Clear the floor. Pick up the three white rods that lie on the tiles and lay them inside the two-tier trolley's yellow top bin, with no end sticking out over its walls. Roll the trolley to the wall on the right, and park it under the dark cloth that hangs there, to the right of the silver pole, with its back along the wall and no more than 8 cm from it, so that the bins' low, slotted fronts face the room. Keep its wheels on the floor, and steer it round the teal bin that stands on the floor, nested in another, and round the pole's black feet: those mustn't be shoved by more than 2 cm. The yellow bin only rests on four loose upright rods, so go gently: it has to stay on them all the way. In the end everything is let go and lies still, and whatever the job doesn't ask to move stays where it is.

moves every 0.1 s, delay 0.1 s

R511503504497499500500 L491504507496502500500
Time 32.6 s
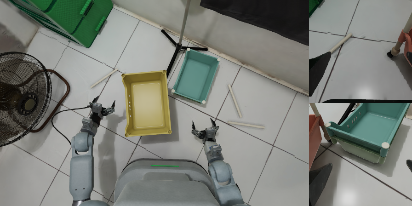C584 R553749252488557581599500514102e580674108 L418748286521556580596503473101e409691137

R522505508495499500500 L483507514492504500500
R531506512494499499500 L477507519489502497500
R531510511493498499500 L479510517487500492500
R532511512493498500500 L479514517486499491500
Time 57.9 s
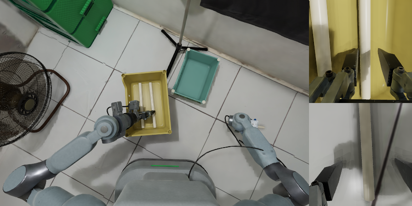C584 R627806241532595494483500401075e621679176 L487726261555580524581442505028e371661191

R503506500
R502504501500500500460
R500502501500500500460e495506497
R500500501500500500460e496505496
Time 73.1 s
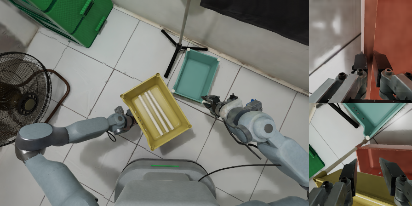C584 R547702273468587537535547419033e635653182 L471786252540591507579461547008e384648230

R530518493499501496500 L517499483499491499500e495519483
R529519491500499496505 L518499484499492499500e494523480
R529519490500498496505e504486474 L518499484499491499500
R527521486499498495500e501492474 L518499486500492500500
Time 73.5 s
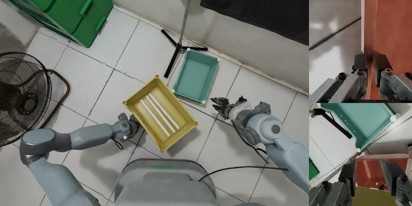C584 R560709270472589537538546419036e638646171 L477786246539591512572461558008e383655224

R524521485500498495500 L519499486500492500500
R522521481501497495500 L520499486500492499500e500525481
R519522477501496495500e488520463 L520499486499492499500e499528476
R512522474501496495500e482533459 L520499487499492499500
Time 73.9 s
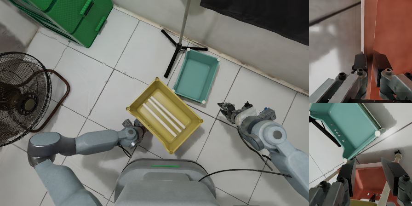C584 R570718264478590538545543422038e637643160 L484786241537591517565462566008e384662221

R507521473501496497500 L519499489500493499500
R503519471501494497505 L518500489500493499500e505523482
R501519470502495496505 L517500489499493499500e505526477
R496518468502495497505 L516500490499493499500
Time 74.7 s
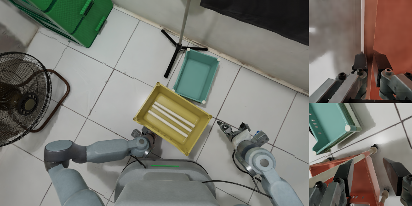C584 R574734241483590541561542433043e624650129 L496785235533591524551461576008e389677211

R485515468501494499500 L505500496499497499500
R484516468501495499500 L503500498
R482516469502495499500
R481516469502495499500 Le499506487
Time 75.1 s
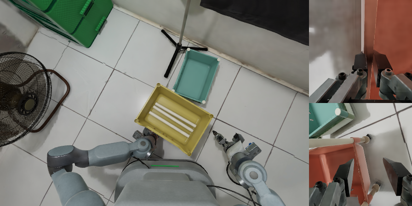C584 R569740229483589543568542439043e617645118 L498785233533591524549461578008e390681205

R480516470501495499500 Le499507484
R478516472501495500500
R478517475501495500500
R487512483
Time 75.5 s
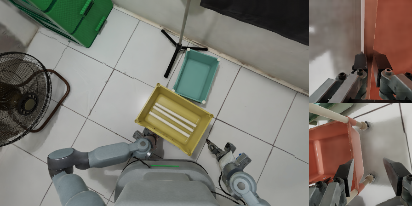C584 R562746219482588544573542447043e614641113 L498785233533591524549461578008e390683202

R487511488500499500500e494504495
R486512492502498500500 Le500506486
R484512491501498501500 Le500506485
R490508494
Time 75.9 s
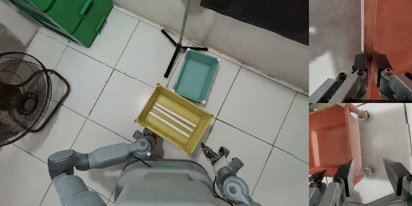C584 R556751214481587545575542450043e612642111 L498785233533591524549461578008e390684200

R491507499
R492507502500499500500
R493506503
R494505502 Le500505486
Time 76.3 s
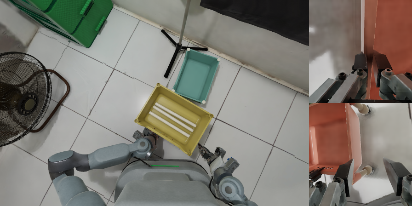C584 R553754213480587545576542450043e611645111 L498785233533591524549461578008e390684198

R494505501 Le501506485
R494506501
R494506502501499500500
R496504501
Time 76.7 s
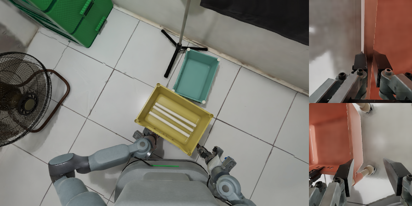C584 R551757214480587545576542451043e610649112 L498785233533591524549461578008e390685195

R498501500
Le500503491
Le500503492
hold
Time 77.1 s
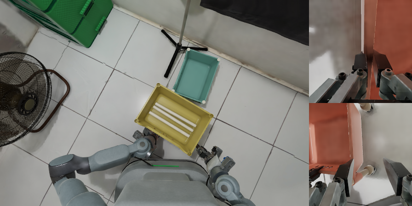C584 R550757213480587545577542452043e610649112 L498785234533591524549461578008e390686194

hold
hold
L499500500500500500538
L499500500500500500538
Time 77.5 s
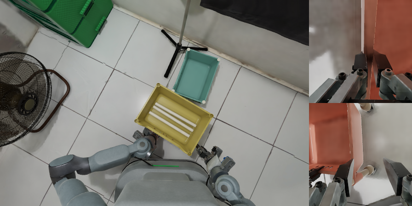C584 R550757214480587545577542452043e610650112 L498785234533591524549461578012e390686194

L499500500500500500529
L499500500500500500510
hold
hold
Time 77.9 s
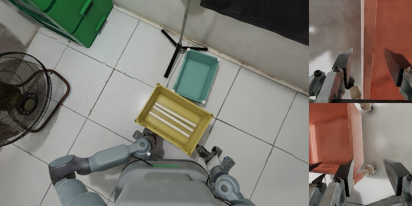C584 R550757214480587545576543452043e609651112 L498785234533591524549461578044e390686193

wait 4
R492504506 L497491498
R485507513 L494483495
R483511515 L489475493
R484513514 L486470492500501499500e481483484
R488512510 L488475494e484487483
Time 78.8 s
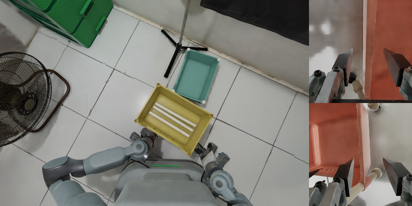C584 R544760219480587546576543452043e606660114 L494778231533591524549461578044e385681192

R490517510 L484479493499502498500
R492523512 L477479492499503497500
R495517507 L482486496
R498516506 L484489496500502498500
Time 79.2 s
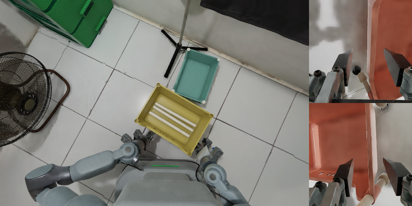C584 R540766224480587546576543452043e602670117 L486770229536591522551461577044e376671186

R497520507 L477489494499503497500e480469486
R497520507499500500491 L466492495499503497500e478461485
R498515504499500500491 L471493494499503496500
R499509502500500500486 L479497497499502499500
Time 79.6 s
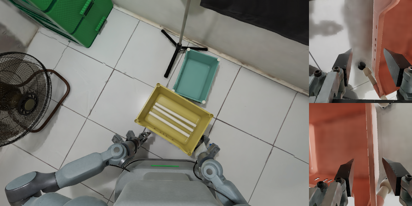C584 R539772227480587545576543452039e599675120 L476766226542589519552459575044e369659182

R500505500499500500482 L484498497499502499500
R501503499499500500482 L485497497499502498500
R500502499500500500483 L481499498
R501503499500500499489 L486500499499501499500
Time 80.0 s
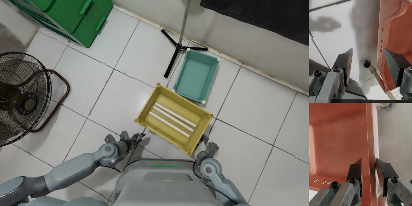C584 R538774228480587545576543452017e598676121 L469764225544588517554459574044e365650180

R500502499499500500495 L490500499
R500501499499500500492 L490501501
R501501499500500500492 L492500499500501499500
R501501499500500500493 L492500498
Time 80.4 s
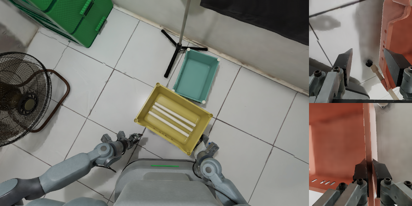C584 R538774228480587545576543451008e598677121 L465764224546587516554458573044e364645180

R501501499500500500495 L491500499
L492500499499500500500
L495500500
L497501502
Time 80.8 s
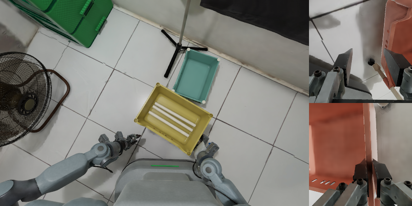C584 R538774228480587545576543451008e598676121 L463763223546587515555459573044e363642180

hold
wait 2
R503501499
R505500499
R508500498500499499493
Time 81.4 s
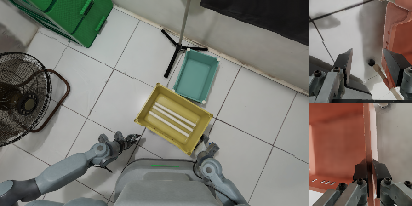C584 R539774228480587545576543452008e599676120 L462764223546587515555459573044e363642180

R510500497
R513500497499498500493
R515500496499497500493
R518500495500497500493
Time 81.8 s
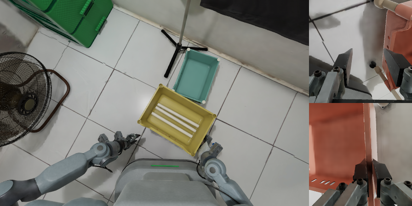C584 R544774227479587545577543453008e602673121 L462764224546587515555459573044e363642180

R520500495500497500493
R523500494500496500493
R525500494500496500493
R528500493499495500493
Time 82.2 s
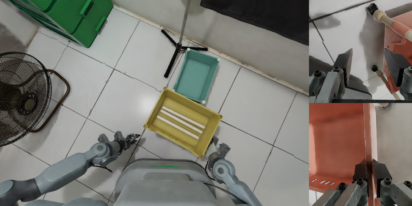C584 R552774225477587544579543457008e609665121 L462764224546587515555459573044e363642180

R530500492499495500493
R532500492500495499493
R532500491500495499493
R532500491500496500493e512478501
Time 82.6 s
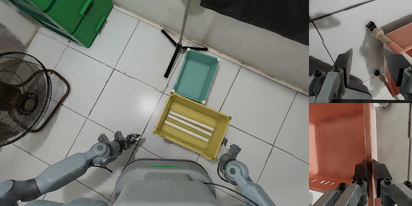C584 R565774222474587542583543463008e617656123 L462764224546587515555459573044e363642180

R532500491500496500493e509479500
R532500490500496500493
R532500490499497500493
R531500489499498500493
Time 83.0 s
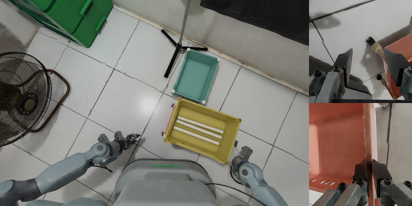C584 R578774218471587540584543468008e622647124 L462764224546587515555459573044e363642180

R531500490500498500493
R531500490500498500493
R532500490500498499493
R533500490
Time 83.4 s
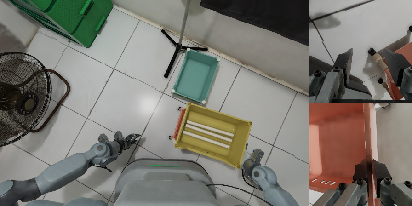C584 R591774214470587540585543471008e625640126 L462764224546587515555459573044e363642180

R532500491500499500493
R532500492
R533500492499499500493
R533500493
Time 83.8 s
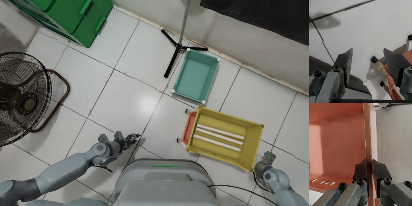C584 R604774211469587539586543472008e626635127 L462764224546587515555459573044e363642180

R533500494e502498502
R533500496e502500503
R533500498
R532500502
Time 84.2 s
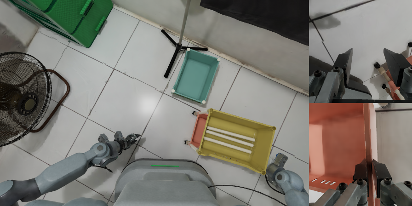C584 R618774208469587538586543472008e628634129 L462764224546587515555459573044e363642180

R530500505
R527500508
R525500510
R522500513
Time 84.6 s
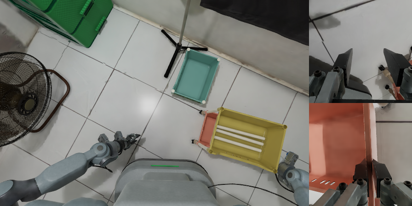C584 R630774211469587538586543472008e630634133 L462764224546587515555459573044e363642180

R520500515500501500494
R517500517
R515500519500502500494
R512500520
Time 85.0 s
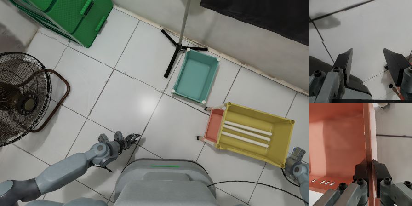C584 R638774217470587538586542471008e633636139 L462764224546587515555459573044e363642180

R511500521501502500494e508500520
R510500522e508499522
R509500521500501500494
R508500522
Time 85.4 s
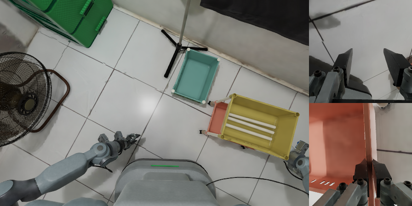C584 R643774225471587540585542469008e635637146 L462764224546587515555459573044e363642180

R507500523500502501494
R507500523
R506500523500502501494e503505516
R506499523e503504517
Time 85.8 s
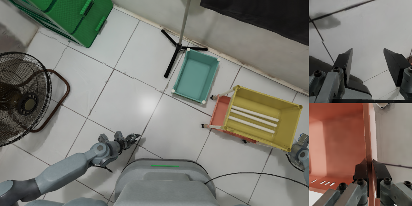C584 R647774234472587540584543467008e636641151 L462764224546587515555459573044e363642180

R506500522500502500494
R505500524
R504499525501502500494
R504499525e501508514
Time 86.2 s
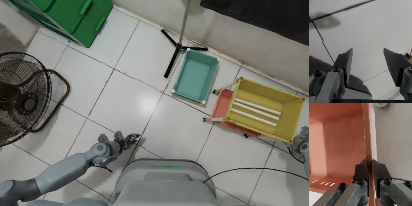C584 R650774243473587541584542465008e636645156 L462764224546587515555459573044e363642180

R503499525501502501494e501507516
R504499524500502501494
R504499524500503501494
R503499525
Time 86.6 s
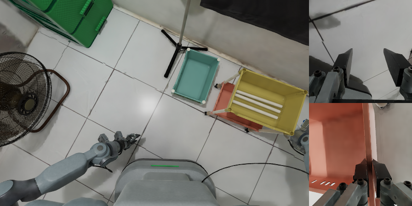C584 R653774252474587541583542462008e636649162 L462764224546587515555459573044e363642180

R503499526501502500494e499508516
R503499526501503501494e500506518
R504499524
R504499525500502500494
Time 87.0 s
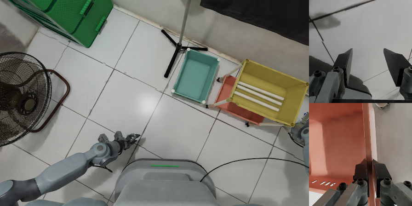C584 R655774261476587542581542460008e635653167 L462764224546587515555459573044e363642180

R503499526501502500494
R503499526501502501494e498506521
R504499525e500500525
R505499524500501500494
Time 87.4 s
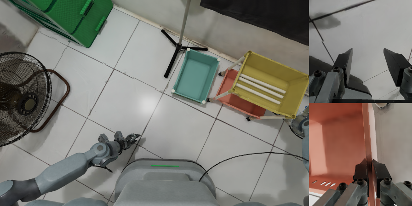C584 R657774271477587543580542457008e634657175 L462764224546587515555459573044e363642180

R505499525500502500494
R504499524
R503499522
R501499514
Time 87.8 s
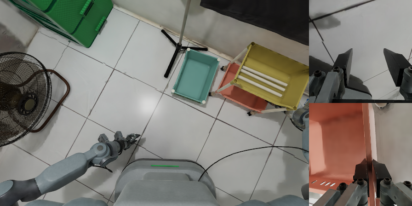C584 R660774279478587543579542456008e633657185 L462764224546587515555459573044e363642180

R501499512501501501494
R501500512
R500500512
R497499508
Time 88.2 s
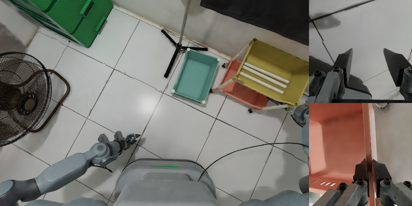C584 R662774284478587544579542455008e632658190 L462764224546587515555459573044e363642180

R497500507
R498500509
R498500510
R498500509
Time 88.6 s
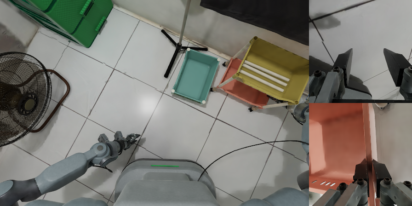C584 R663774286478587544579542455008e631658194 L462764224546587515555459573044e363642180

R498500508
R497500505
R496500503
R496500503
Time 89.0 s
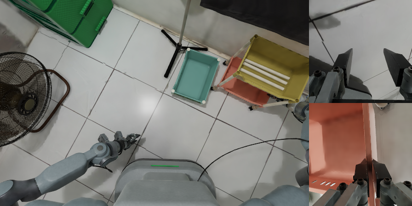C584 R664774288478587544579542455008e630658197 L462764224546587515555459573044e363642180

R496500503
R495500502
R496500502
R496500502
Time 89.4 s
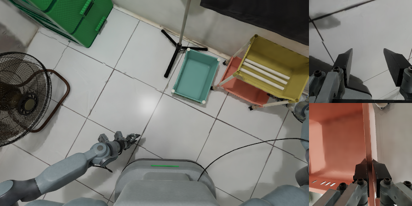C584 R663774288478587544579542455008e630658197 L462764224546587515555459573044e363642180

R498500501
R498500501
R498500501
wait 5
R500500500500500500528
R500500500500500500528
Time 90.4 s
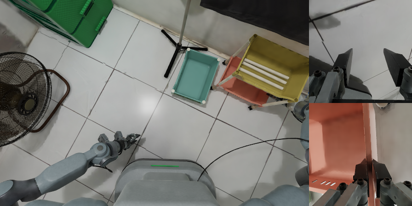C584 R662774288478587544579543455010e630658197 L462764224546587515555459573044e363642180

R501500499500500499522
R503499499500501499507
R504500498
R503500498
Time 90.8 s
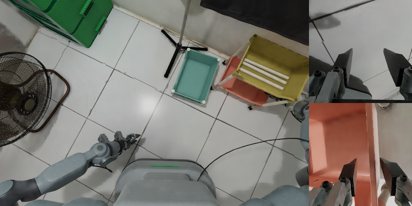C584 R662774289478587544578543455034e630658197 L462764224546587515555459573044e363642180

R502500499
hold
hold
hold
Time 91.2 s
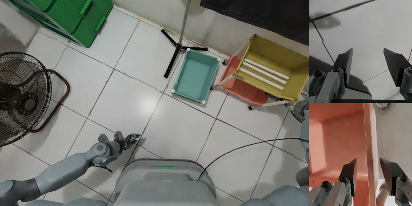C584 R662774288478587544578543455034e630658196 L462764224546587515555459573044e363642180

R504492496
R508483492
R514476484
R515475479
